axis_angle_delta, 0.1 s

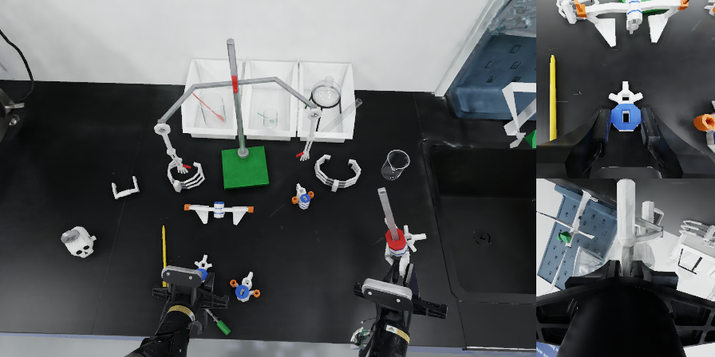R 346 -274 150, 90 -38 -20, 28 86 -42, 8. L 344 152 16, 75 -9 -65, -13 -99 -1, 31. Camera 170 -13 839, 47 2 -88, 4 -100 0

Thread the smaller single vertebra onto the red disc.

right position: 0.0 0.0 0.0; rotation: -0.41 0.25 0.88 0.1; gripper: 0.0
left position: 0.1 0.0 0.2; rotation: -0.29 -0.76 0.58 0.6; gripper: 0.0
